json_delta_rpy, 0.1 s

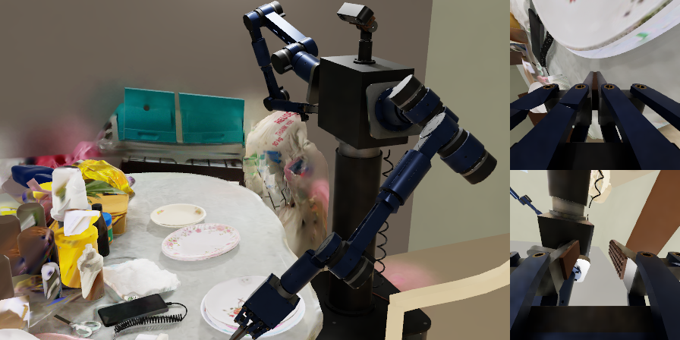R -81 -344 277, -31 94 11, -94 -28 -21, 41. L 597 622 51, 47 -39 -79, -60 52 -61, 0. Camera 935 1678 851, -32 -88 -34, -94 34 0

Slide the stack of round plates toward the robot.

{"right": {"position": {"x": 1.7, "y": 0.2, "z": -0.5}, "rotation": {"roll": 0.0, "pitch": -0.2, "yaw": 0.0}, "grip": 0.53}, "left": {"position": {"x": 0.6, "y": 0.0, "z": -1.2}}}
